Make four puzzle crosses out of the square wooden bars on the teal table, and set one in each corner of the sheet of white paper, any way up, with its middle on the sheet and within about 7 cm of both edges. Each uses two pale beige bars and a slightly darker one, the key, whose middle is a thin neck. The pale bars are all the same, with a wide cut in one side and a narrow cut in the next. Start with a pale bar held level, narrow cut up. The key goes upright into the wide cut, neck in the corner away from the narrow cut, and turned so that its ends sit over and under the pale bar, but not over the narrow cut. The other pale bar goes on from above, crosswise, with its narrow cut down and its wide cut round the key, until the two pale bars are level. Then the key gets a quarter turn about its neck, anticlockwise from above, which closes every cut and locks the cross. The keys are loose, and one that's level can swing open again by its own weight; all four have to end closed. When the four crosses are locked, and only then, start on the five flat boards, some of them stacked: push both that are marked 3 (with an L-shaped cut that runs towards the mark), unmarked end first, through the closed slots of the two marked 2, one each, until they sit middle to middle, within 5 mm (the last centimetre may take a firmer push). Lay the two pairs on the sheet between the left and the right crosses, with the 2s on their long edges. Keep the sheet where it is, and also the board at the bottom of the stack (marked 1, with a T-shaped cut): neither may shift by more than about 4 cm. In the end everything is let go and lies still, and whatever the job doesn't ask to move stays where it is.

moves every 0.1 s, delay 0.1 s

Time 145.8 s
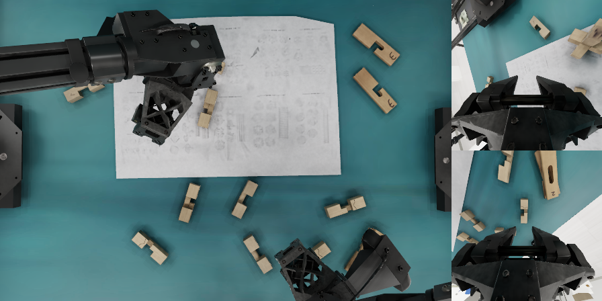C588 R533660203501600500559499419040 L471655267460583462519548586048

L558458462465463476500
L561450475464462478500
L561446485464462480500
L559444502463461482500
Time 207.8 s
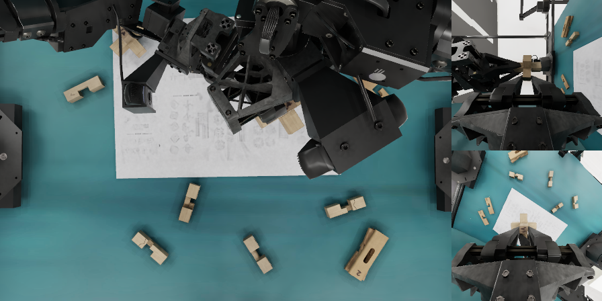C588 R517611268515595475414500448019 L516616275586500448500600500019

R499499498
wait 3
L500501502
hold
R500500501
L500500501500500500516
L500500501500500500516
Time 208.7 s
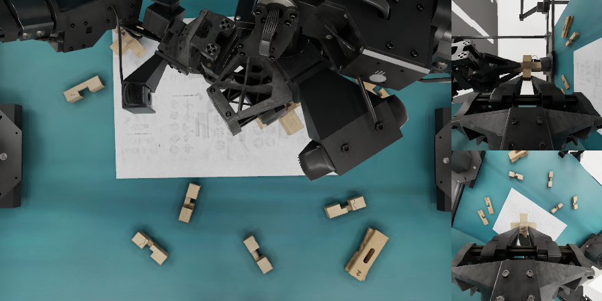C588 R517611268515596474415499448019 L516616275586500449500600500020

L500501501500500500513
R503500505 L500501498
R503500507 L501501496
R503499507 L501501496
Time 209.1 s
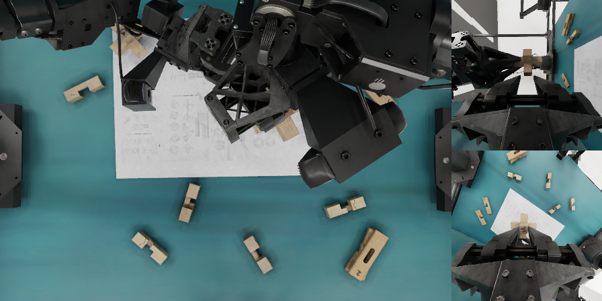C588 R516611266514596474416498447019 L516615276586500450500600499033

R502499506 L500501496
R501499504 L482502504501502501500
R501500502 L464502510501503502500
R509508502500502500490 L460508482506512507500
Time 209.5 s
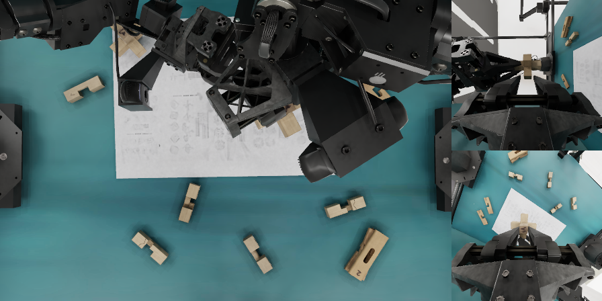C588 R517611267515596474415499447019 L511615276585500447500600501033

R517515504500504500490 L465514449512521511500
R525528522500507500490 L469522419517529514507
R528536540500509500490 L467526410519532516507
R528542553500511499490 L460531416524532516505
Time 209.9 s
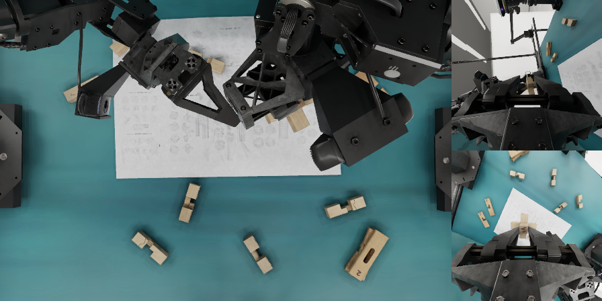C588 R522618271514595473413499451019 L501619260569518430491598517037

R528544556500511499490 L455534423527532515500
R527544553500510499490 L451540432531533514500
R527547552500510498490 L449545439534534514500
R526552550499510498490 L452550451537535512500
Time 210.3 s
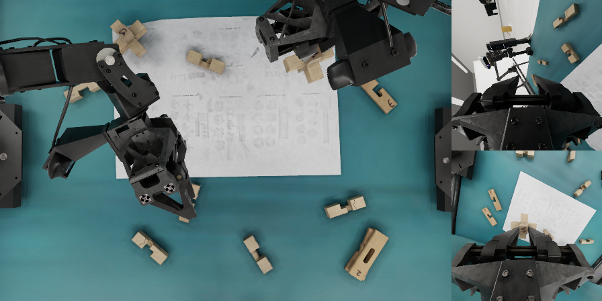C588 R532634293510596472407499464019 L483631231528557423492581558039

R525555548499509498490 L457551460538536509500
R519555534499507498490 L468549471539536504500
R513553519499504498490 L477547476539536500500
R507538505 L487546477539537497500
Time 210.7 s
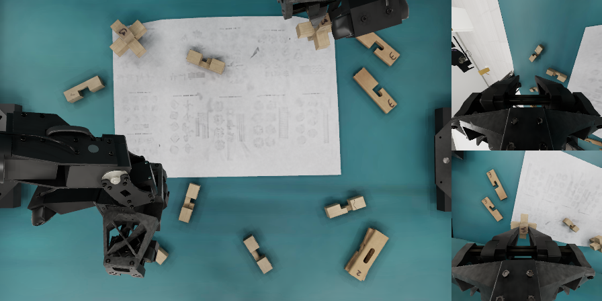C588 R538649307507596471404499473019 L470644219499585448516552584039

R504525498 L495545477538538494500
R503516497 L502537477533535491500
R504513496 L506530477528532489500
R504511496 L506519487517520493500
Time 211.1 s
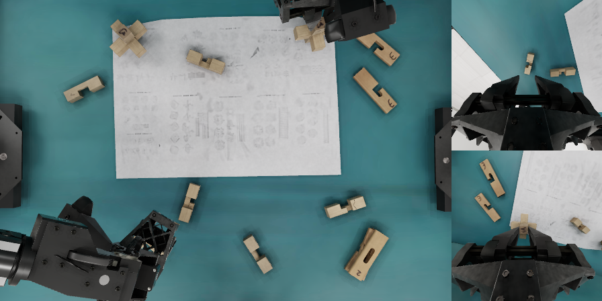C588 R539657308507596472404500474019 L468658209497600492558508581039

R504510496 L503512496509510497500
R504508496 L502508503503503500500
R504507496 L502507504
R504506496 L501507503
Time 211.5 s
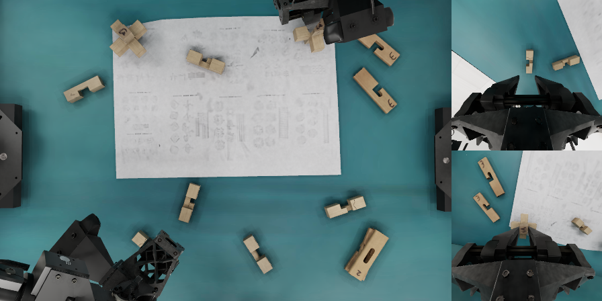C588 R539658308507596472404500474019 L468659207500600498565502576039

R503505496 L501507503
R503505496 L501506503
R503505496 L501503502
R503504497 L500502501
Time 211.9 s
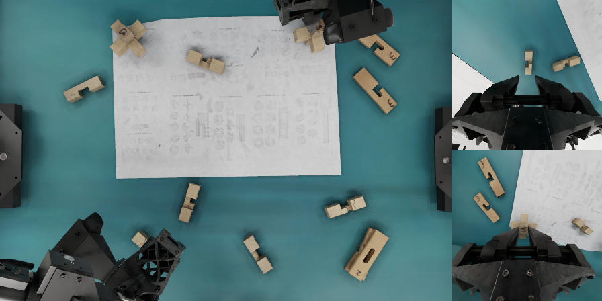C588 R539659308508595471404500474019 L468660208499600499565501576040

R502502498
R501502499
hold
hold
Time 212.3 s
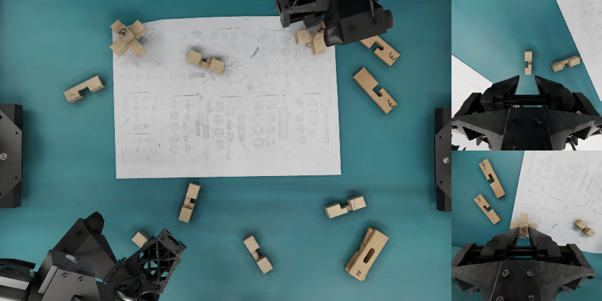C588 R540659307509595471404501474019 L468661208499600499565501576040

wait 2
R500499499500500500516
R500500499500500500516
R500500499500500500513
hold
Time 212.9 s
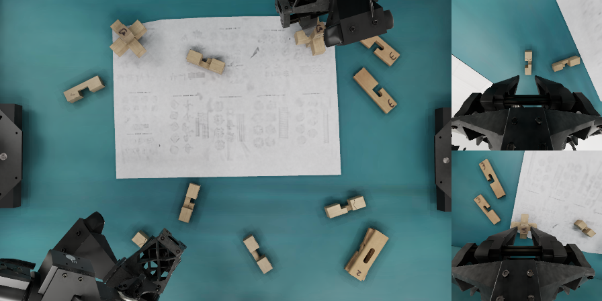C588 R540660307509595470404501474033 L468661208499600499565501576040

hold
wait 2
R498477505
R496455510
R495462528518509503500
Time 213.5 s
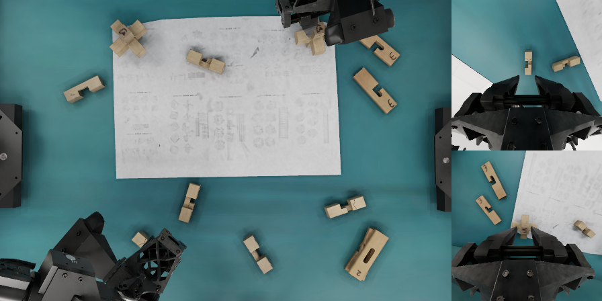C588 R540657307510595469404502473033 L468661208499600499565501576040

R496480544535519507500
R492494549544521516516
R488497545545518522516
R473487534541511531509
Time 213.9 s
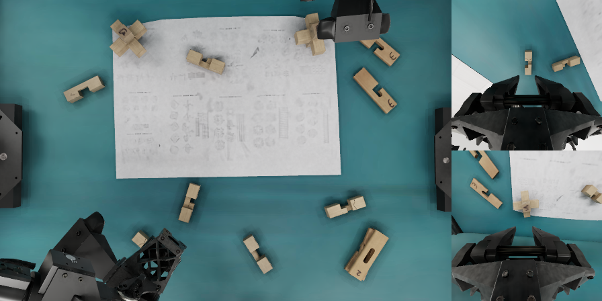C588 R539652323497599513400497500048 L468661208499600499565501576040

R459479525537504538500
R441467508528496545500
R428458495521489549500
R422452476511482548500
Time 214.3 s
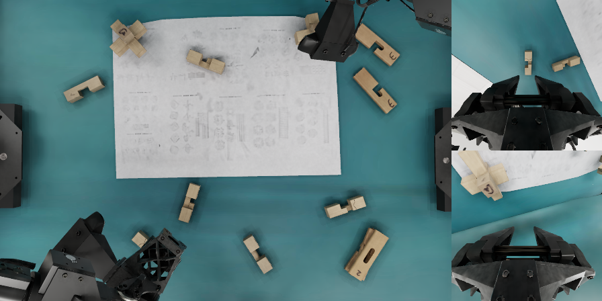C588 R526647330461579546410457498049 L468661208499600499565501576040

R421451462504476546500
R427452447496471542500
R434457439490469538500
R444462429485464532500
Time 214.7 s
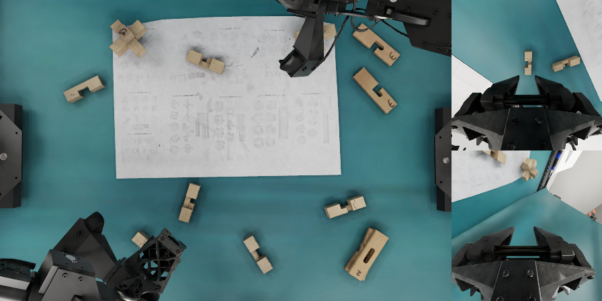C588 R497630316412539528454414477049 L468661208499600499565501576040

R450461423482460530500
R466466419478457523500
R480471417477456518500
R494479432481462511500
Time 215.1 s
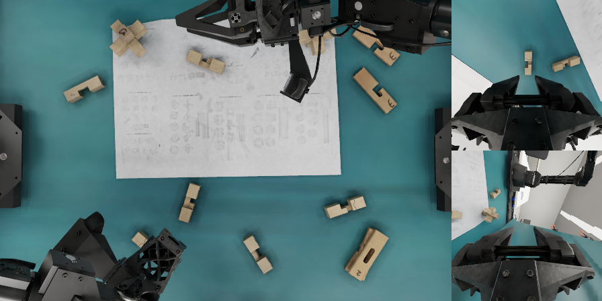C588 R484620293402514484488402485049 L468661208499600499565501576040

R502485446485469506500
R502490470491482503500
R500493487496492502500
R498494496498497502500
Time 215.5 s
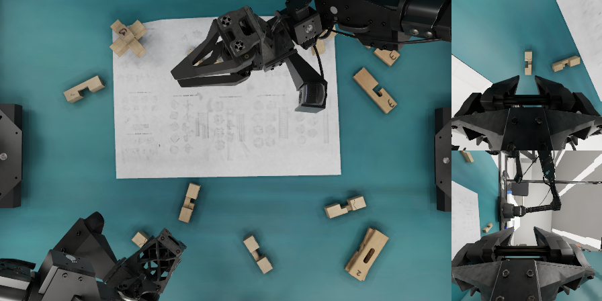C588 R484617277412502453498400499049 L468661208499600499565501576040

R498494498
R498494499
R497495499
R498496499
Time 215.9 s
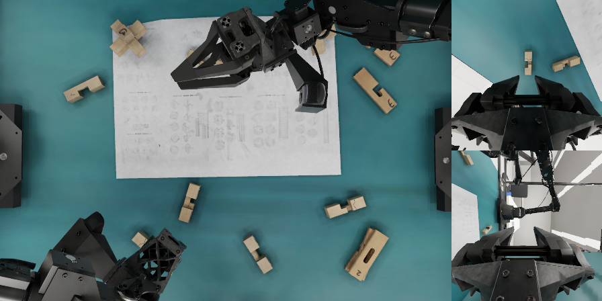C588 R484616276413501452499400500049 L468661208499600499565501576040

R499497499
R499498499
hold
hold
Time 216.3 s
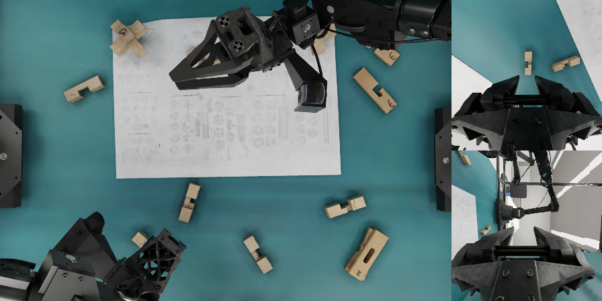C588 R484615276413500451500400500049 L468661208499600499565501576040

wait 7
L503509500
L506518500
L505522499
L503522499
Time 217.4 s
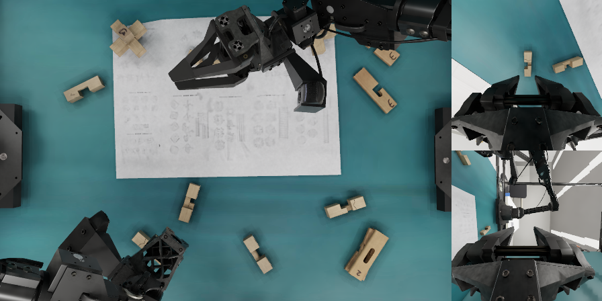C588 R484615276413500451500400501049 L469665208499600500565501576040

L501519500
L499518501
L498514501
L497512502
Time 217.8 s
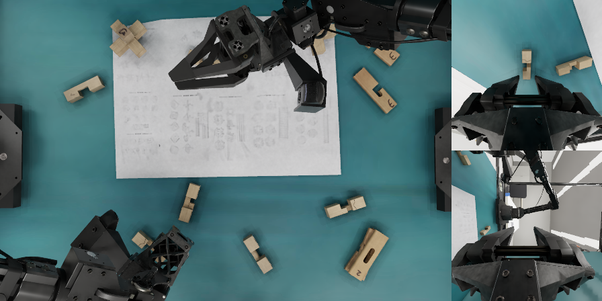C588 R484615276413500451500400501049 L471671207500600499565501576040

L497508502
L496506502
L496504502
L496503502
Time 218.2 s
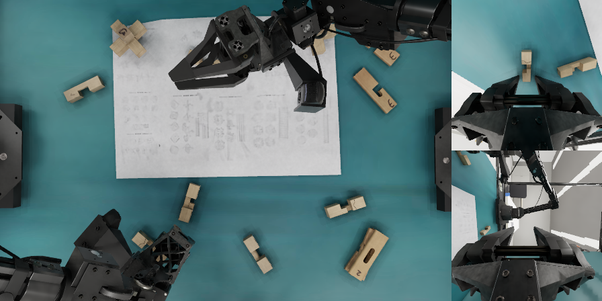C588 R484615276413500451500400501049 L471673207500600499565501576040

L496502502
L496502502
L497501502
hold
hold
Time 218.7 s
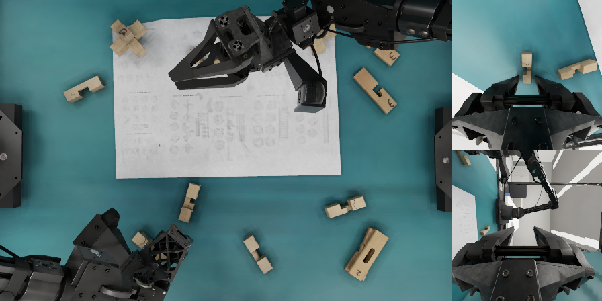C588 R484615276413500451500400501049 L470673207499600499565501576040

hold
hold
L501500499500500499461
L501500499500500499461
L500500500500500500474
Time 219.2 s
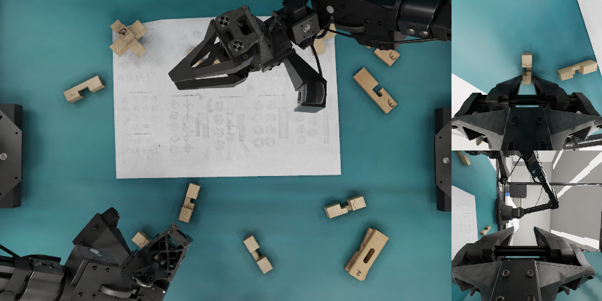C588 R484615276413500451500400501049 L470674208499600500565501576019

L500499500501500500482
L500499499500500500482
L500500500500500500482
L503478501500501500490
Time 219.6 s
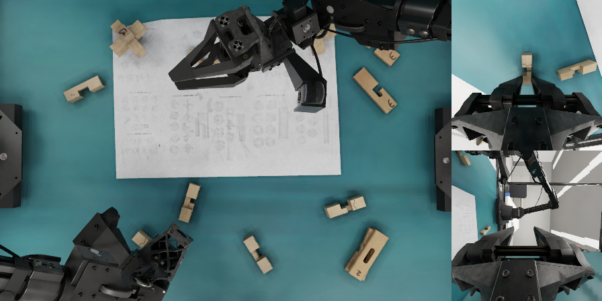C588 R484615276413500451500400501049 L470674208499600500566501576019

L506456503500503500490
L519435518499514499490
L529426533499523498490
L533426548499527498490
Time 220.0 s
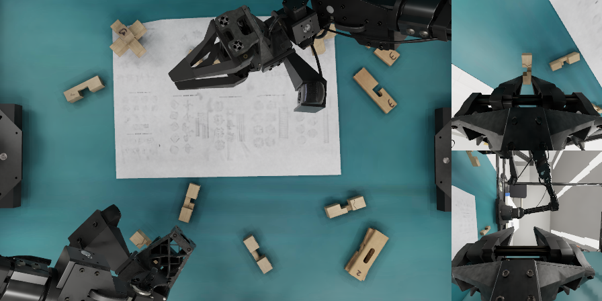C588 R484615276413500451500400501049 L472661211497600501575502567019

L531429554499529498490
L524431558499531498490
L519431561499532498490
L511433563499530498490
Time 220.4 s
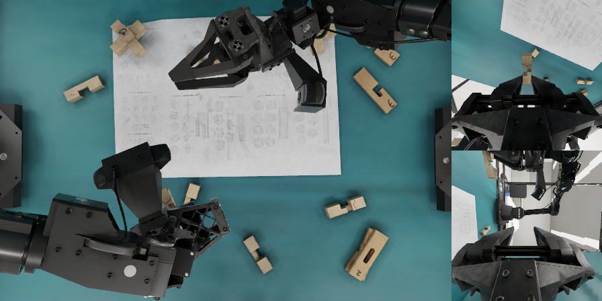C588 R484615276413500451500400501049 L482638229497600500595503532019

L505435563499529497490
L502452554500520497490
L500467545500511497490
L501481525500504498490
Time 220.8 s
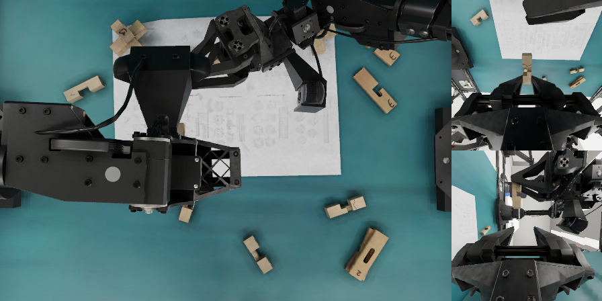C588 R484615276413500451500400501049 L484621252497600499600503500019

L502487511500502497490
L502490502500501497490
L502491500
L502491499
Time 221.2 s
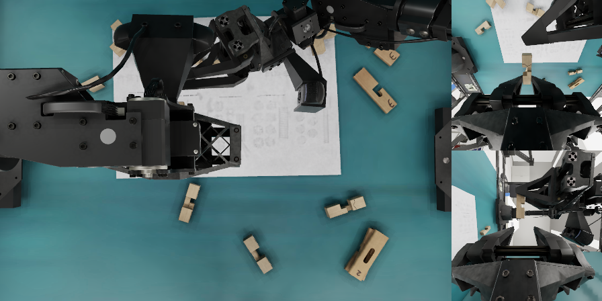C588 R484615276413500451500400501049 L484620255497600499600503499019

L502491499
L502493499
L502496500
L502498500
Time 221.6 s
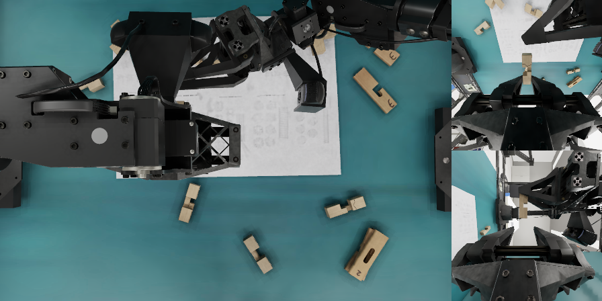C588 R484615276413500451500400501049 L484618255499600499600501498019

hold
hold
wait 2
L500500503501500501490
L500500505502500501490
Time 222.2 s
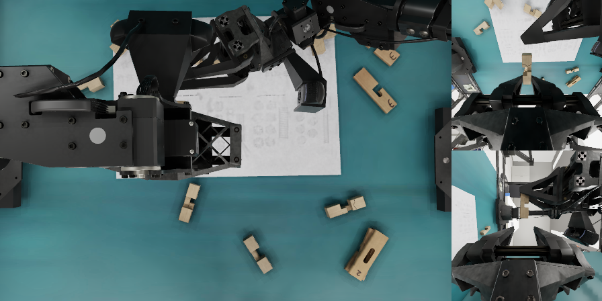C588 R484615276413500451500400501049 L485617255500600499600500498019

L500501509
L500502512
L500503514
L499503516
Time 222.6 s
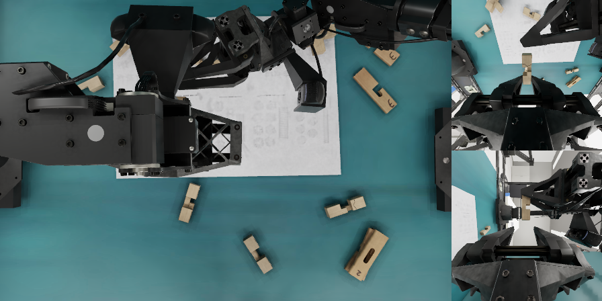C588 R484615276413500451500400501049 L485617257500600500600500497019

L499503516
L500502516
L500503513
L500504511
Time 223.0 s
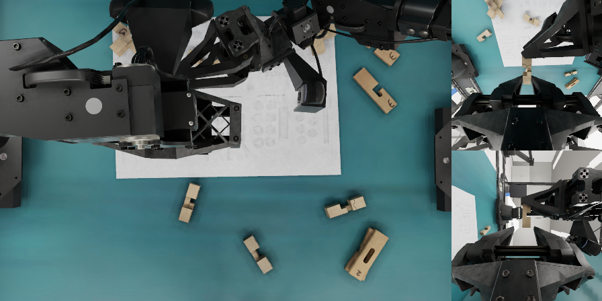C588 R484615276413500451500400501049 L485616261500600500600500497019

L500504508
L500505505
R500500500500500500460 L500505504
R500499500500500500460 L501505504
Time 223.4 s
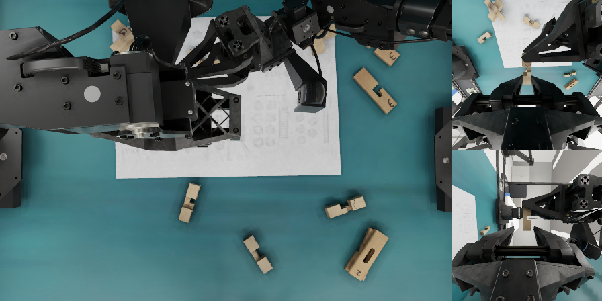C588 R484615276413500451500400501036 L485616262500600500600500497019

R500500500500500500465 L500505504
R500502499501500499482 L500505504
R501501499501500500482 L500505504
R500501500500500500482 L500504504
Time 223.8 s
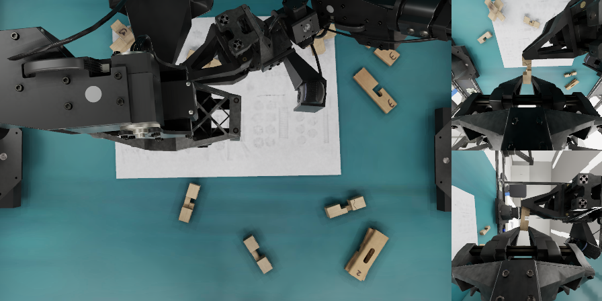C588 R483615276413500451500400501020 L485617263500600500600500497019

L500503503
L500502503
R500499498 L500502503
R500499498 L500502502
R500499498
R500499497
R500499497
R500499498
R500499498
R500499498
R500499498
R500499498
R500500498
R500499498 L500500500500500500518
R500499498 L500500500500500500518
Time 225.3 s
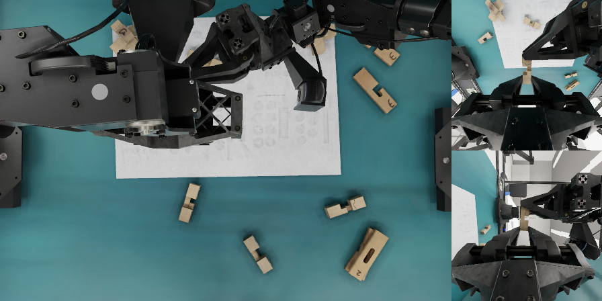C588 R484615277412500452500400501019 L485617263499600500600501498020

R500500498 L500500500500500500515
R500501506 L500499495
R501501511 L501498493
R501501511 L500498493
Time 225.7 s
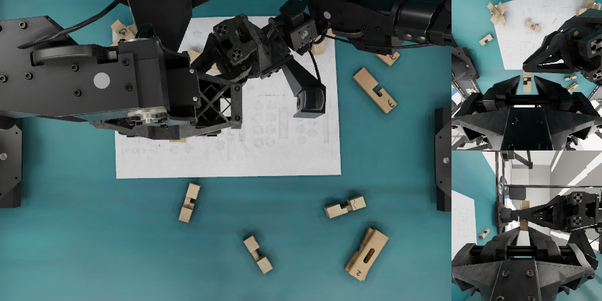C588 R483615273414499449500400501019 L485618265499600501600501500035

R501502508 L500499493
R501501504 L493484491500506497500
L485469489500510494500
L463464504503518487500
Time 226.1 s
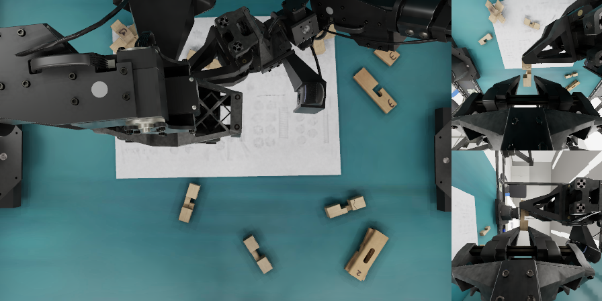C588 R483615276413500451500400501019 L484616263500600500600500495035

L444469520506526482500
R519500501 L435493535510530483505
R538499502 L433516540512530486505
R546497503 L442546535511529496500
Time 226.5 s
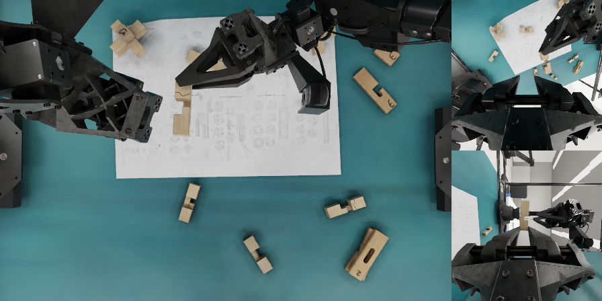C588 R489616276413501451499400501019 L463609272522597505587482454039

R543496501 L449564530510527503500
R527498498 L456576522506524509500
R512499497 L458580517503523512500
R504500497 L455580510499521514500
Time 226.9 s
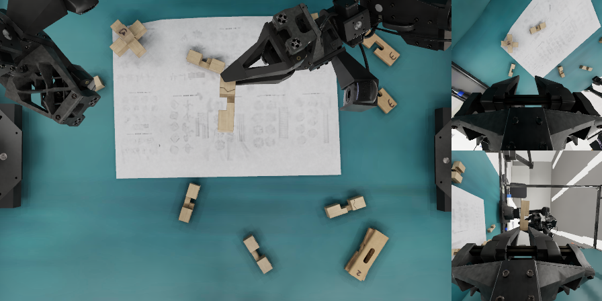C588 R499615276412500452500400501019 L449628281520598507569491429039

R501500498 L452581506496520516500
R501500498 L453572499494518514500
R501500498 L454562495494515513500
R501500498 L469539494495508508500
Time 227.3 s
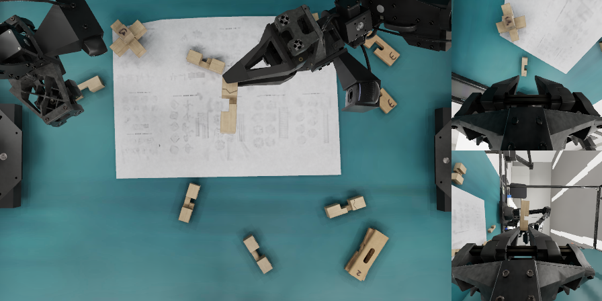C588 R500615276413500451500400501019 L434653283505600502549499413039

L484520496497503504500
L493509497
L495506498
L495505498
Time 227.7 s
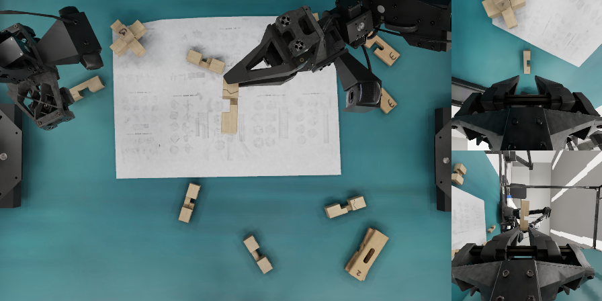C588 R500615276413500451500400501019 L429659283502600500543499410039

L495505498498498502500
L496504499
L498503499
L499502499
